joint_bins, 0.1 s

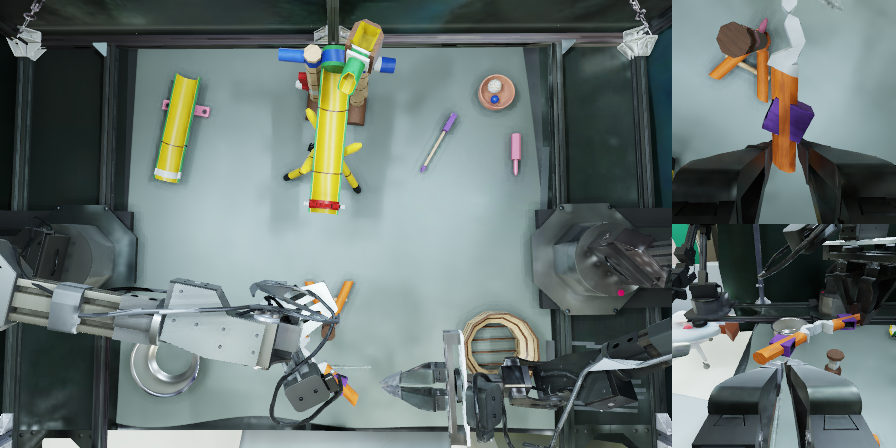R joints 44 -4 51 57 -53 -35, -181 -80 193, -4 99 -16, 100 4 -2, 0. L joints -11 10 -3 1 82 51, -67 71 174, 2 0 -100, -45 89 -1, 15. Camera 3 -2 854, 7 0 -100, 0 -100 0

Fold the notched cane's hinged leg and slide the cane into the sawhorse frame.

128 128 128 128 128 128 0 127 128 132 128 124 127 0
